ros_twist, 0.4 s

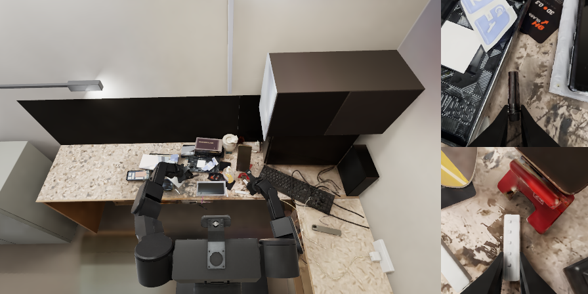R 475 -181 15, 44 33 -83, 59 -81 0, 16. L 543 168 16, 16 -62 -77, -97 -25 0, 13. Camera -135 -27 1310, 57 1 -82, -1 -100 -2

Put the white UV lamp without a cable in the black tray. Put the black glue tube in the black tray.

right_twist: {linear: {x: -0.002, y: -0.002, z: 0.010}, angular: {x: 0.00, y: -0.01, z: 0.00}}
right_gripper: {position: 0.010}
left_twist: {linear: {x: 0.002, y: 0.004, z: 0.008}, angular: {x: 0.01, y: 0.00, z: 0.04}}
left_gripper: {position: 0.000}
